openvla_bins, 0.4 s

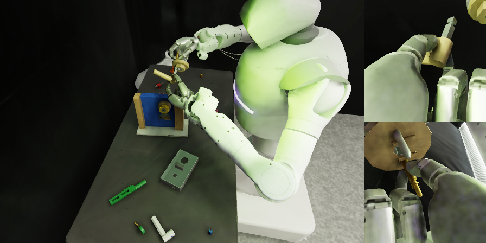R -24 -288 966, -28 83 -48, 92 9 -39, 6, tips -45 -84 193, -43 -96 192, -29 -73 101, -9 -76 96, 11 -84 87. L -38 -181 870, -18 -94 30, -41 35 85, 19, tips -43 83 193, -44 111 194, -23 80 98, -2 81 92, 15 86 84. Camera 826, 0 -70 -72

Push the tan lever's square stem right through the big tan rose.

126 122 111 111 126 130 0 128 128 128 128 128 128 128 128 128 128 128 128 128 128 128 128 128 128 128 128 128 0 128 128 128 128 128 128 128 128 128 128 128 128 128 128 128
